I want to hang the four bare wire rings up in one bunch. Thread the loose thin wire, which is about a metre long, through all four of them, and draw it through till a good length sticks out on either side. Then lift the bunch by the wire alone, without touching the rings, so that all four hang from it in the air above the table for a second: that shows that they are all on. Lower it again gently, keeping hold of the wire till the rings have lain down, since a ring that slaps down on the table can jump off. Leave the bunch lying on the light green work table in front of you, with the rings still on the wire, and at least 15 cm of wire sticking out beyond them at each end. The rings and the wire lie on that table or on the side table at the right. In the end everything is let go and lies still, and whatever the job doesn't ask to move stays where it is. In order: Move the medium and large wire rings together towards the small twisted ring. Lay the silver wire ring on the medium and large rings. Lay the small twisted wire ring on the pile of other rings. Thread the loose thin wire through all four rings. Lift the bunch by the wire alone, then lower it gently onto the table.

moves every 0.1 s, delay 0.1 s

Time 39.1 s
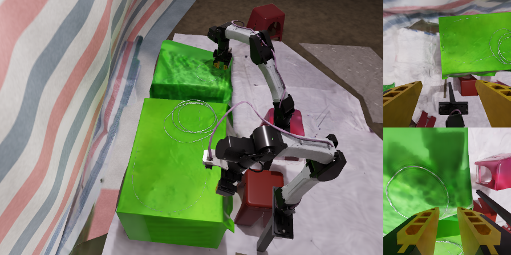C552 R542787573501600499594499467031 L521724371456589509515497599094

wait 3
R500503499
R501506499
R501513500
R501520500
R500523500
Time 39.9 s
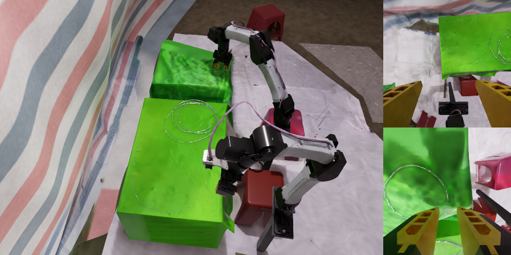C552 R542789573501600498594498467031 L521724371456589509515497599094

R500524501
R499522502
R499521502
R499519502
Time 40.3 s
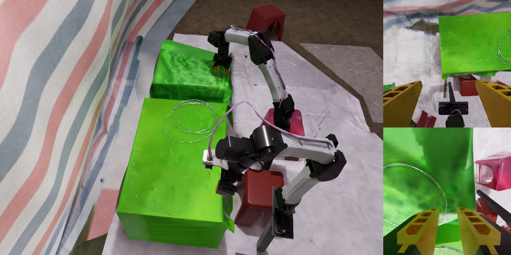C552 R542794573501600498594498467031 L521724371456589509515497599094

R499518502
R499513502
R500510501
R500509501
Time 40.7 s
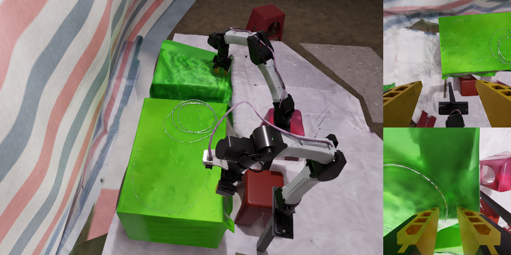C552 R542796573501600498594499467031 L521724371456589509515497599094

R500509501
R500509501
R500509501
R500509501500501500469
R500509501500501500469
R502509499500500500487
R503509498
